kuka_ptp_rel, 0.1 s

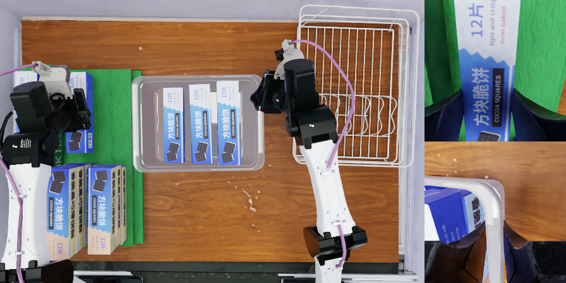R joints 14 149 148 -57 -17 22, 559 -110 109, 43 39 -81, 3 -91 -42, 17. L joints 5 126 113 -48 1 4, 510 358 109, 48 2 -88, 3 -100 0, 52. Camera 452 8 971, -2 0 -100, 2 -100 0

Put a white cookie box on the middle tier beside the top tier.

R: GRIP(0.0)
L: PTP_REL {A1 0.00, A2 0.38, A3 -1.03, A4 1.43, A5 0.00, A6 0.00}
L: GRIP(10.2)
